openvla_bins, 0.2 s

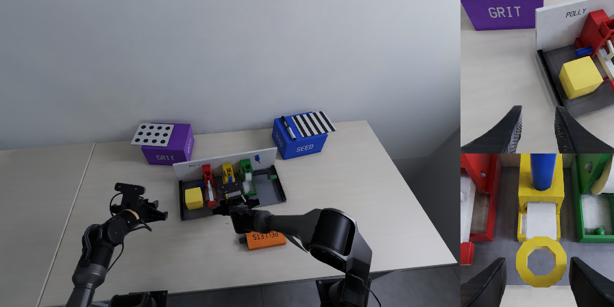R 13 180 876, -9 -2 100, 98 -18 8, 54. L -252 159 735, 13 -12 98, 99 11 -12, 29. Camera 874, -3 -62 -79

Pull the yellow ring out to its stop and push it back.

128 128 129 128 128 128 138 128 128 128 128 128 128 77
